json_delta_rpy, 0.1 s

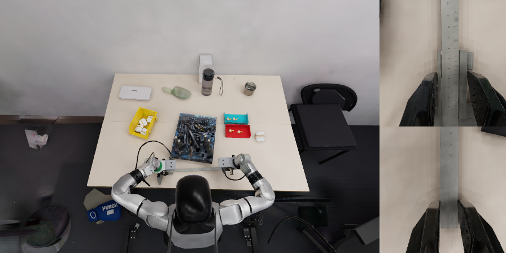R 239 -190 13, 2 42 -91, 100 -1 1, 17. L 241 126 15, -1 -38 -92, -100 2 0, 29. Camera -29 12 1076, 45 -2 -89, -6 -100 -1

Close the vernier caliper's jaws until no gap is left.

{"right": {"position": {"x": -0.1, "y": 0.9, "z": 0.2}, "grip": 0.00}, "left": {"position": {"x": -0.2, "y": -0.4, "z": 0.2}, "grip": 0.00}}
